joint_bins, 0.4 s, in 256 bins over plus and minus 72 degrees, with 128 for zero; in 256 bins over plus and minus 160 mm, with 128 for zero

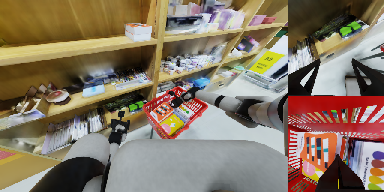R joints -37 37 -50 -72 39 40 -34, 532 -170 -470, 14 47 -87, 65 -71 -28, 0. L joints 45 20 4 -136 -4 39 1, 400 247 -494, 75 13 -64, 0 -98 -20, 89. Torso joints 571. Base. Camera 66 60 138, 70 1 -72, 1 -100 0

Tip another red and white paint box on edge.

116 139 116 104 126 132 132 0 128 128 128 128 128 128 128 253 128 128 128 128
